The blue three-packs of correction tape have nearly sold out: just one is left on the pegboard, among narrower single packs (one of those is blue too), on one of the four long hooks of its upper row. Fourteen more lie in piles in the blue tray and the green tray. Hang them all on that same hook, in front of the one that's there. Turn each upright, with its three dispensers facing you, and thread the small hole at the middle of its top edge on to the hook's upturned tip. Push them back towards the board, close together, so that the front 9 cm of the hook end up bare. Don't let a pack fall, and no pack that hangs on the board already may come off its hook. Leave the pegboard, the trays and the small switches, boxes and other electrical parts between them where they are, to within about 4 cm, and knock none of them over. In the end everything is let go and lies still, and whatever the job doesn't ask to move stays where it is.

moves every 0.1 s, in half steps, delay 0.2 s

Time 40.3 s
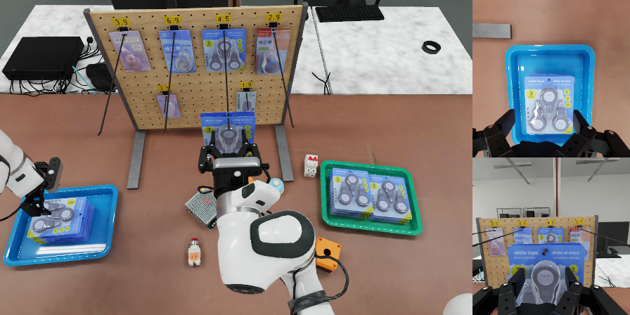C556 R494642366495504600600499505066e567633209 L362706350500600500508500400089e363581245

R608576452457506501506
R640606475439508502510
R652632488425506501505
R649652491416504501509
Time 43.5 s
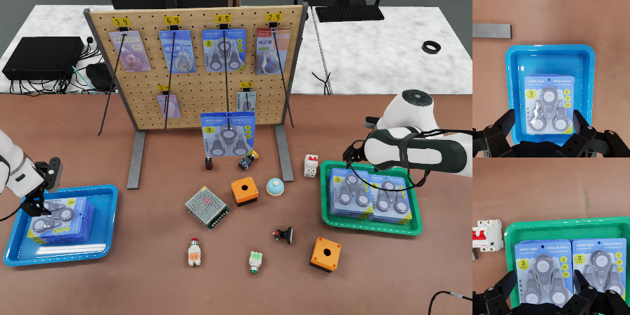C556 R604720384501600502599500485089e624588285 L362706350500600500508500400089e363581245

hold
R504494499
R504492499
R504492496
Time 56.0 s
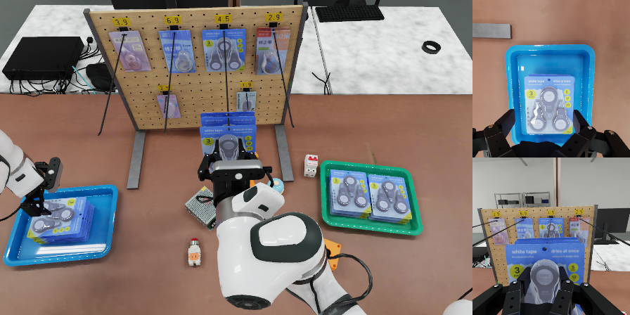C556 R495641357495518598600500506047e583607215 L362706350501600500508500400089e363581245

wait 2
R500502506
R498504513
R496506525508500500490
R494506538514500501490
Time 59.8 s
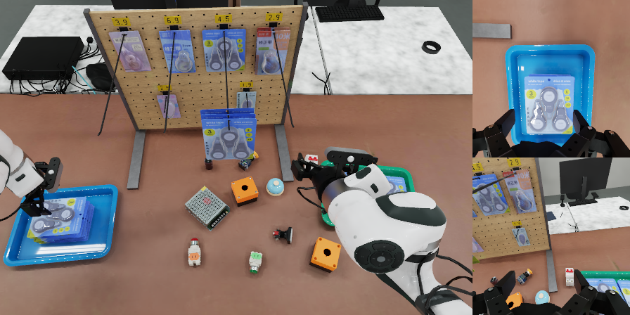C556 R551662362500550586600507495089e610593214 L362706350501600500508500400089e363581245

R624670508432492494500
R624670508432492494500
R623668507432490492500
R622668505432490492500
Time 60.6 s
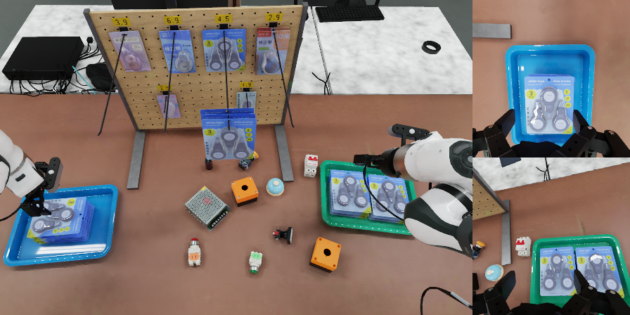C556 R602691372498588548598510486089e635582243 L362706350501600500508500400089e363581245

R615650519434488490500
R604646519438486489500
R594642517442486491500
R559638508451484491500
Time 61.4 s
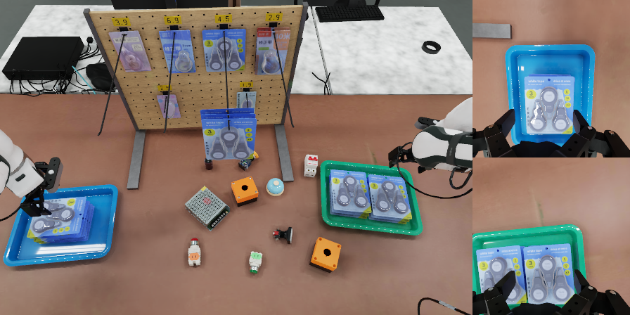C556 R638715382499599511598503480089e629584275 L362706350501600500508500400089e363581245

R473572468480484499500
R472562469480484499500
R470560468482484501500
R470560468482484501500
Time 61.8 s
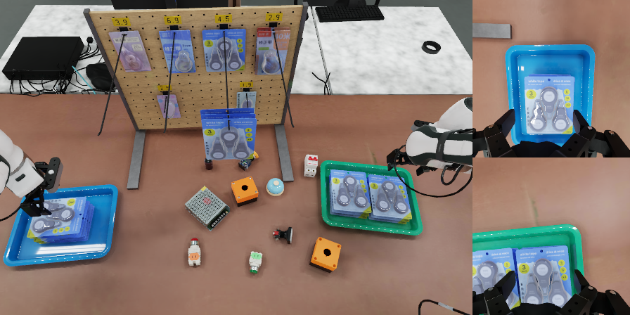C556 R640720382500600508598501480089e627586281 L362706350501600500508500400089e363581245

R472560466482484501500
R477558469482486498500
R488548475486492497500
R498532486490496498500
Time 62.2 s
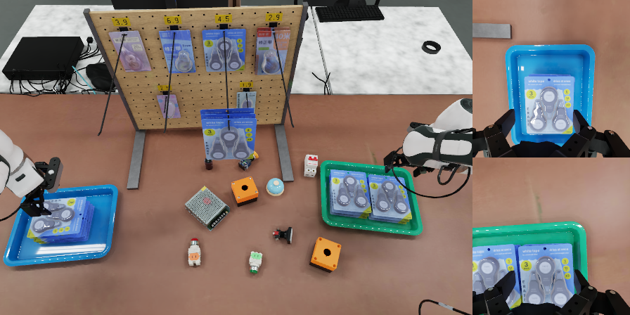C556 R637722381499600505599502484089e626587283 L362706350501600500508500400089e363581245

R503514494
R504500502
R501492501
R500490500
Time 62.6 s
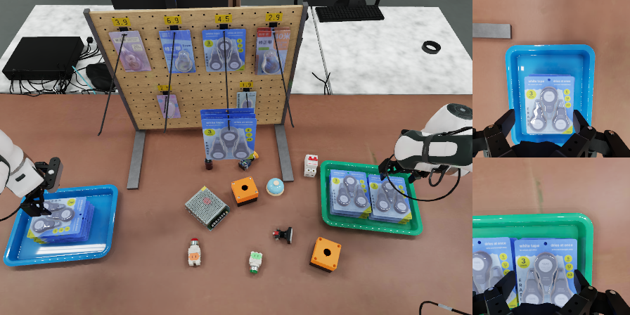C556 R636728378500600499599500487089e624589287 L362706350501600500508500400089e363581245

R497494497
R497494494
R497496494
R497496494
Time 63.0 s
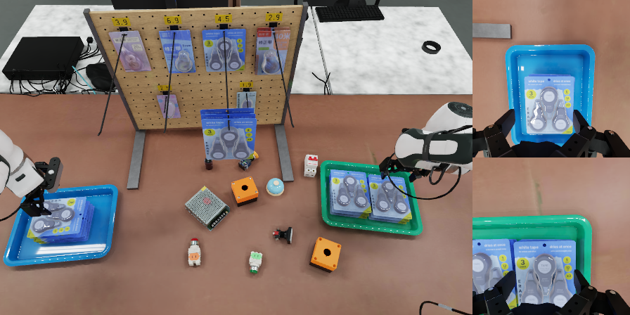C556 R636728379500600499599500487089e624589287 L362706350501600500508500400089e363581245

R497496494
R497496494
R497496494
R497508497
R497522500
R497544503
R501562507
R507572510
R511580512
R512564513502498493500
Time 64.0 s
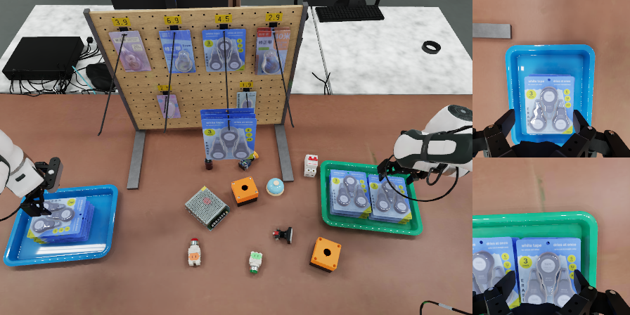C556 R635729378498600499599502486089e624589288 L362706350501600500508500400089e363581245

R511548515502498493500
R509530516
R509520516
R509516516503498497460
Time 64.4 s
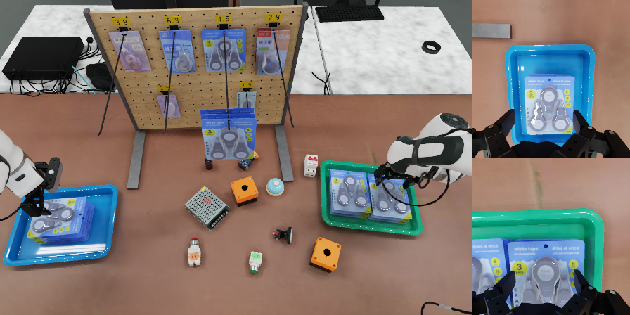C556 R635737377499600499599501486089e622592293 L362706350501600500508500400089e363581245

R509516516503498497460
R508516514501498499460
R505516512500500497460
R502512509499500499460
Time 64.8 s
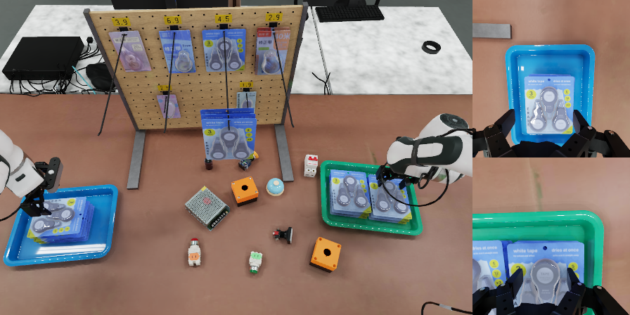C556 R635738378499600500599501487071e622592293 L362706350501600500508500400089e363581245

R501506507499500499460
R500506500499500499460
R500506497499500499460
R502506496499500499460
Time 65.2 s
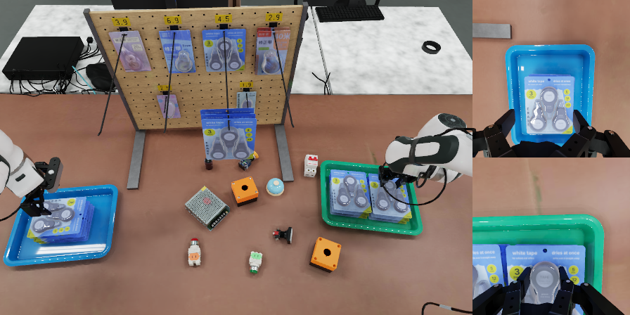C556 R636739380500600500599500487047e622593295 L362706350501600500508500400089e363581245

R502506496
R502504496
R502504496
R502504496
R502504496
R502504496
R502490496
R502474496
R502444496
R502416496
R492392491503500500490
R481376485506502500490
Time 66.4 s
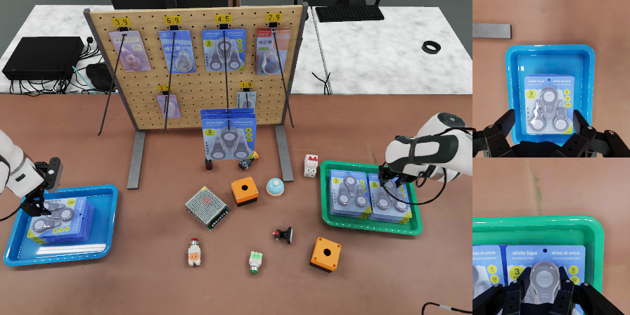C556 R636739380500600500599500487047e622593295 L362706350501600500508500400089e363581245

R441372465517500501490
R406376448525498501490
R370380427535496500490
R349382416542496502490
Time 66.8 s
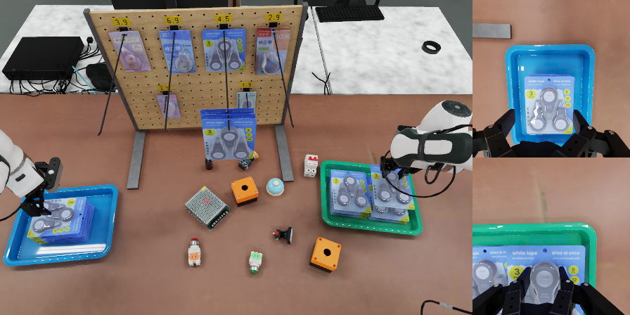C556 R633726383502600503599499487047e624589286 L362706350501600500508500400089e363581245

R341382410547494503490
R345382409548494505490
R352382413548494505490
R362384418548494502490
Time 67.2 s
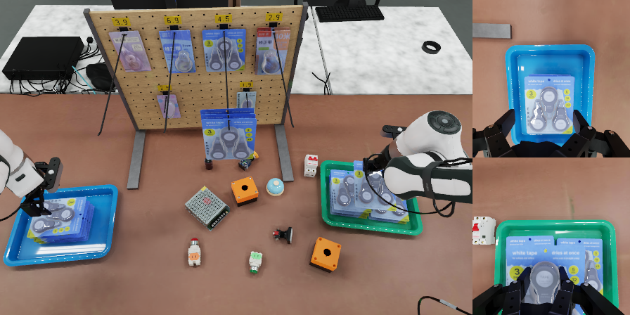C556 R613715378503598519599499489047e627583270 L362706350501600500508500400089e363581245

R372384422548496499490
R377386428548496499490
R381386433550498498490e493518354
R385386437551498496490
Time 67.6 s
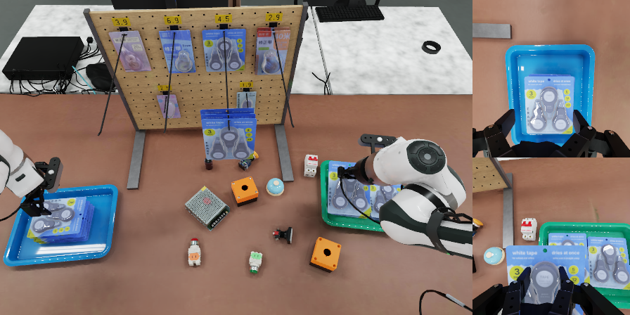C556 R587701368500592540600503493047e629581252 L362706350501600500508500400089e363581245

R388386440554498497490
R389386444554498497490
R390382452555500495490
R390378457557500494490
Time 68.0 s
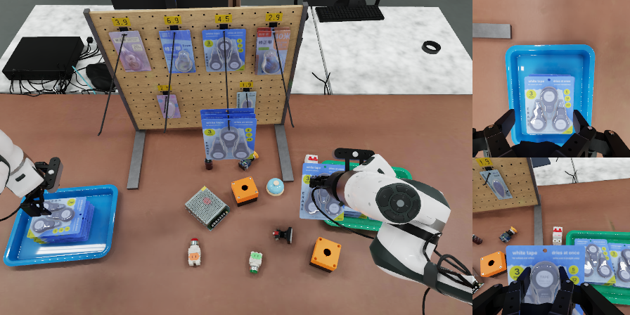C556 R560687357498580560600505498047e624583236 L362706350501600500508500400089e363581245

R390374463557502494490
R390372466560502494490
R389370468560502494490
R388368470561502495490
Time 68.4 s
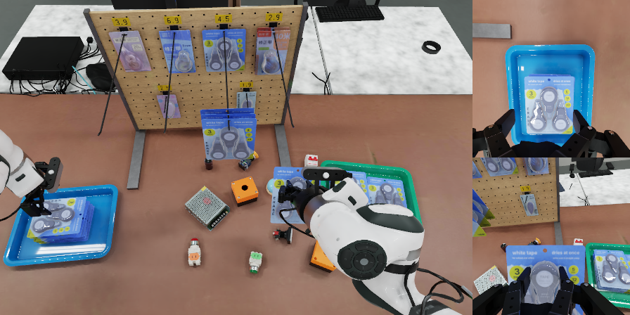C556 R540677349496567574600505501047e619587225 L362706350501600500508500400089e363581245

R385366473561502495490
R382366472564502496490
R389370480561502495490
R396374484560502497490
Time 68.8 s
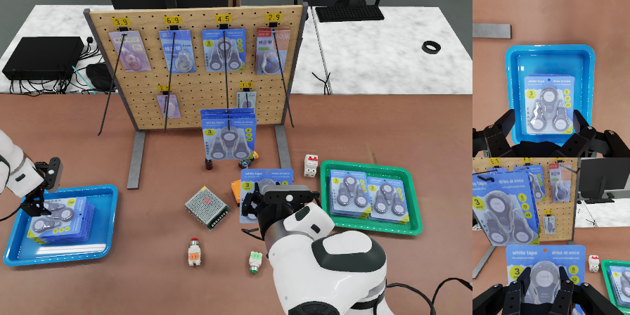C556 R518664341494551586600504505047e611592217 L362706350501600500508500400089e363581245

R423390511552504498490
R448404535545504496490
R475422561538504497490
R493436578533506497490
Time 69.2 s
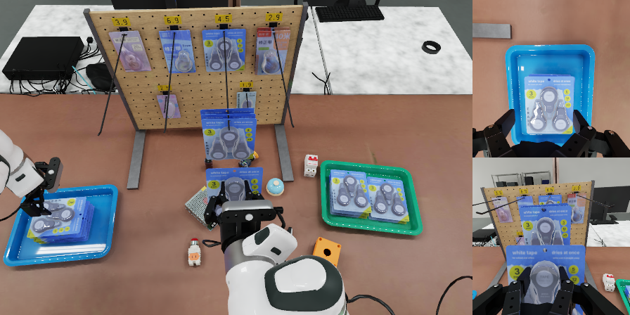C556 R497650336493532594600502507047e600597213 L362706350501600500508500400089e363581245

R503448571526504498490
R506456557523502498490
R506460533521502497490
R505464514521500497490
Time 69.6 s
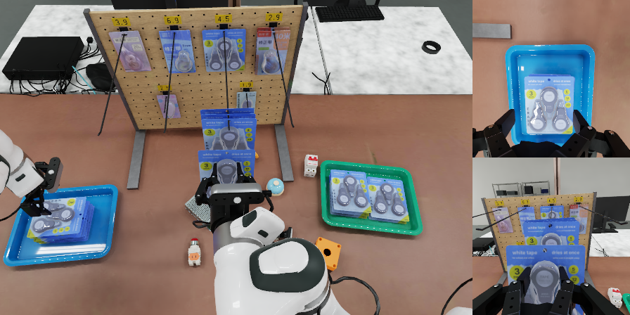C556 R494646345494527596600502506047e593600215 L362706350501600500508500400089e363581245

R504466504521500497490
R506468503521500497490
R510468505521502497490
R510468505521502497490
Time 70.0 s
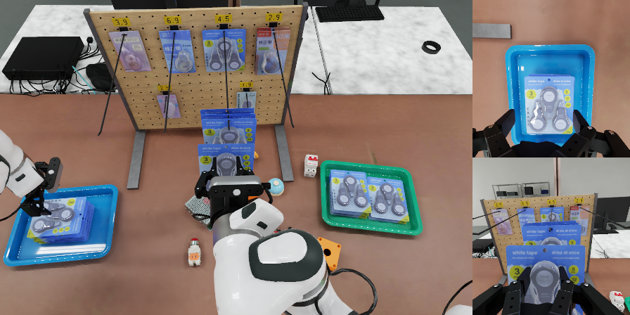C556 R493645348494526596600502506047e591600216 L362706350501600500508500400089e363581245

R510470505519502497490
R510474502516502496490
R508478500513502496490
R507486499509502498490
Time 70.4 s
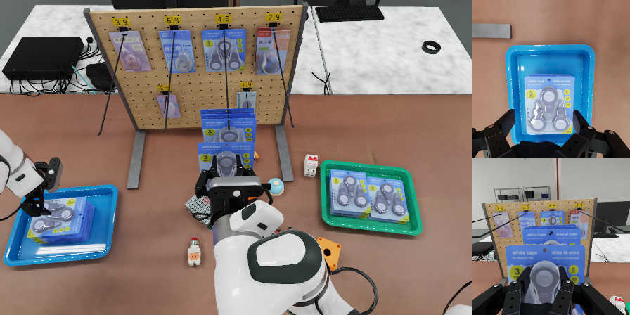C556 R493644348494523597600501506047e591601216 L362706350501600500508500400089e363581245

R504494499
R506500500
R504504502
R504506502
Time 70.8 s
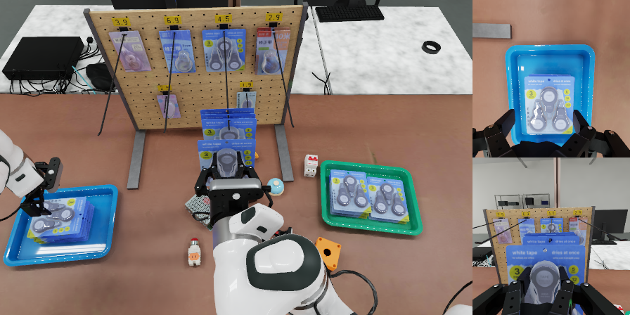C556 R494641348495517598600500505047e589604212 L362706350501600500508500400089e363581245

R501506501
R499506499
R497506497
R497506497
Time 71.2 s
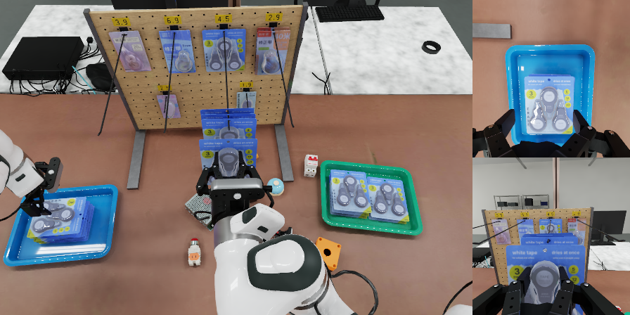C556 R495641349496516599600499505047e589604212 L362706350501600500508500400089e363581245

R497506497
R497506497
R497506497
R497504511
R496502522
R496500534
R493498542
R490498539
R486496535
R483500529
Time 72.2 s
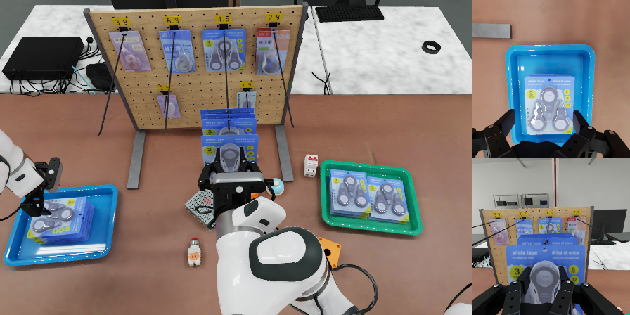C556 R495641352496517598600500504047e588604213 L362706350501600500508500400089e363581245

R482502528
R488500519
R495496515
R497494514
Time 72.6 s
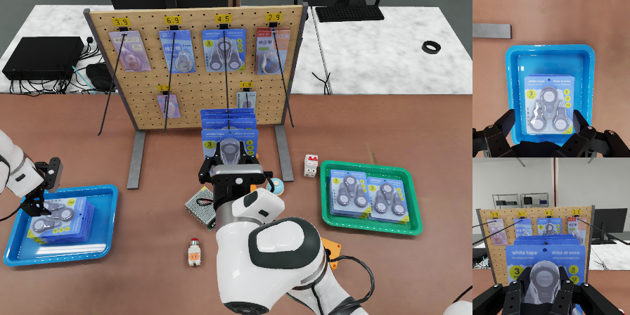C556 R495641356496517598600500504047e585604215 L362706350501600500508500400089e363581245

R497494514
R497494514
R497494514
R497494514
R497494511
R497494508
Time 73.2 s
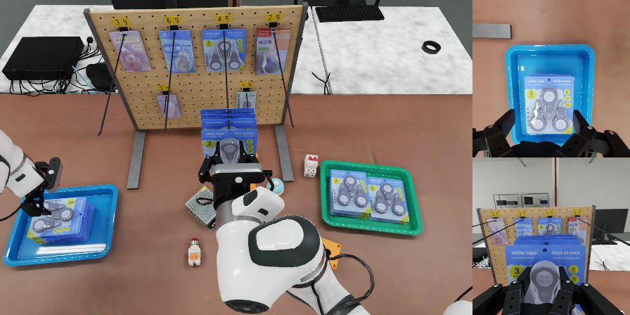C556 R495641356496517598600499505047e585604216 L362706350501600500508500400089e363581245

R497498503
R495502494
R493502490
R496502490
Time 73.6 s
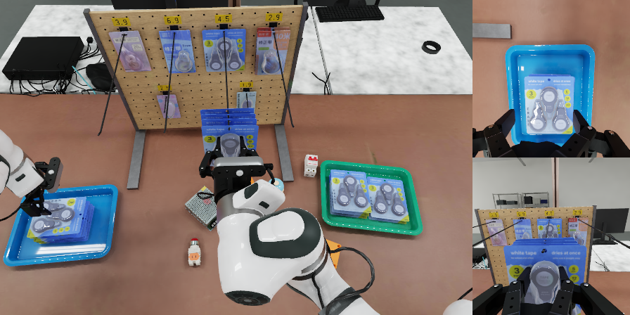C556 R495640359496518598600500505047e585603218 L362706350501600500508500400089e363581245

R498502491
R502502493
R503500494
R504498496
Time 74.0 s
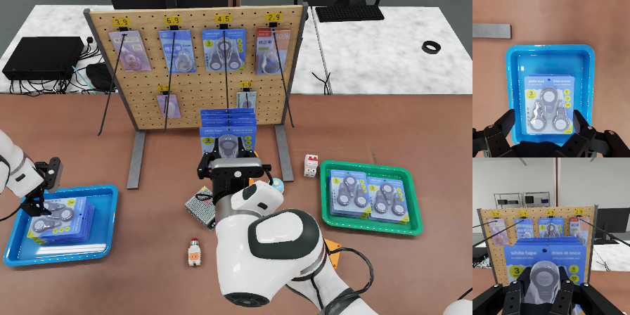C556 R494641358495518598600500505047e585603218 L362706350501600500508500400089e363581245

R504498496
R504498496
R504500499
hold
R504500502
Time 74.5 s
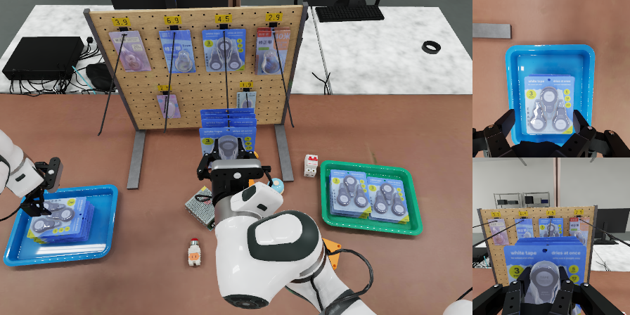C556 R494641358495518598600500505047e585603218 L362706350501600500508500400089e363581245

R504500502
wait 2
R506498500
R507496499
R504494499
R504494499
R503496497
R503496497
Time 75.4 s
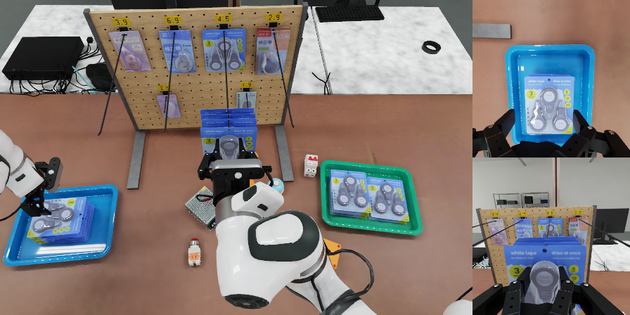C556 R495641358495518598600500505047e585603218 L362706350501600500508500400089e363581245

R499498499
R497498500
R494500503
R493502504
R491504508
R490506509
R495504510
R498504510
R498504510
R497504508
R497502508
R497502508
R495502507
R494502505
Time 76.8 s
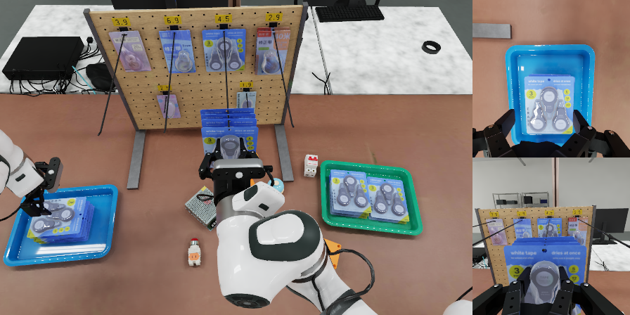C556 R495641358496518598600500504047e585603218 L362706350501600500508500400089e363581245

R494500505
R494498503
R494496500
R493496498
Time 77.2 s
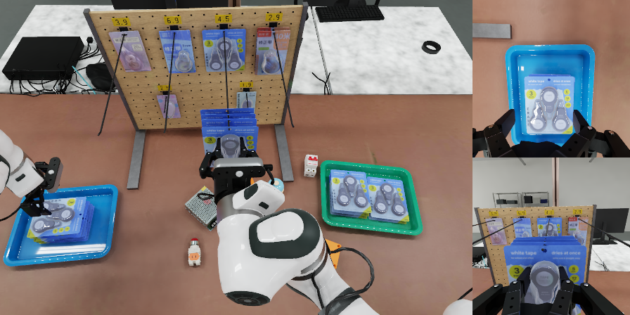C556 R495641359496518598600499505047e585603218 L362706350501600500508500400089e363581245

R494496497
R496498498
hold
hold
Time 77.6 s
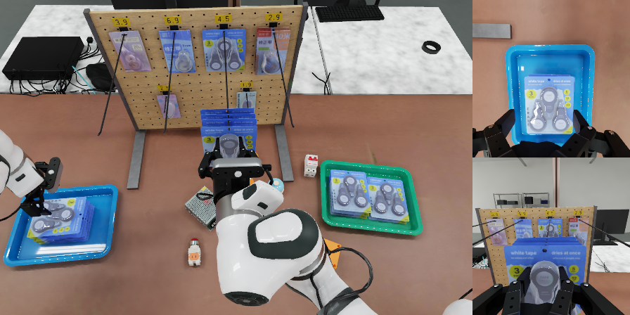C556 R495641359495517598600499505047e584604218 L362706350501600500508500400089e363581245

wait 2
R498504507
R497508514
R496508525507500502490
R496506537513500502490
R495500542520500501490
R495494545527498500490
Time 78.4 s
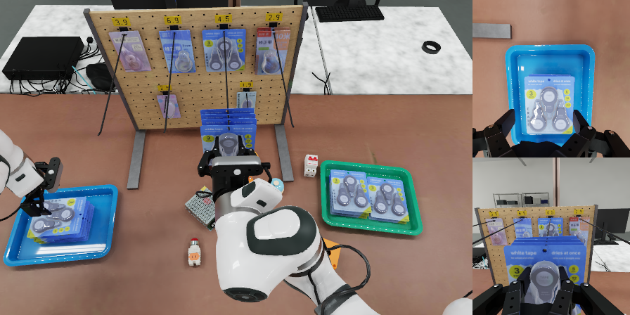C556 R494642360495518598600500505047e583604219 L362706350501600500508500400089e363581245

R499494531523498498490
R504494516517500498490
R503494503509500498519
R503494497504498499519
